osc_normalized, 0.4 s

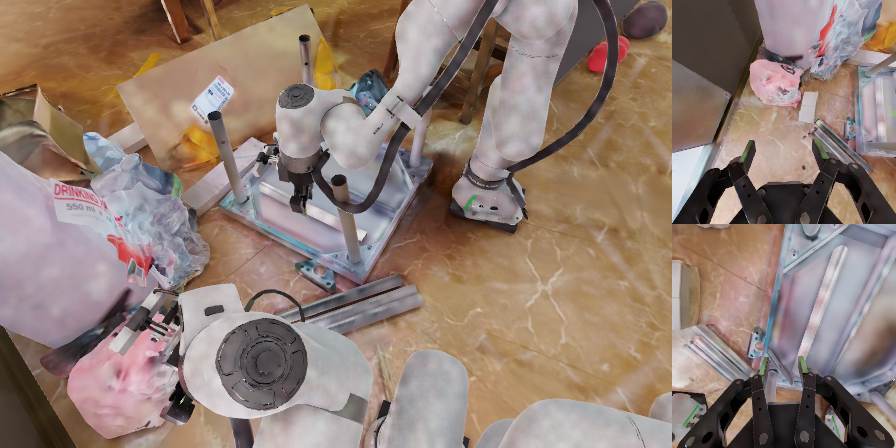R 417 -31 189, 1 2 -100, 16 -99 -2, 46. L 351 440 412, 50 0 -87, 0 -100 0, 85. Camera 100 490 1024, 22 -50 -84, -92 -40 0

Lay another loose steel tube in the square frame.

[-0.152, 0.247, 0.016, -0.031, 0.002, 0.147, -0.07, 0.000, 0.000, 0.000, 0.000, 0.000, 0.000, -1.00]
